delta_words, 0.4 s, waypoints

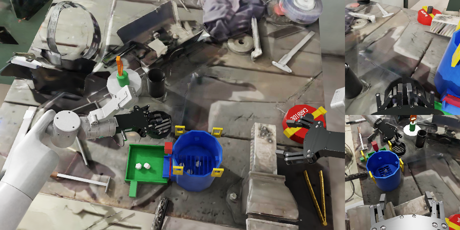R 247 607 261, -73 57 37, 46 0 89, 71. L -44 783 397, 83 43 34, 38 -1 -92, 8. Camera 879, 0 89 46, 100 0 0

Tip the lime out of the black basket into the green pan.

R right 0 L right 48 down 3 away 45 ccw 4 close 8
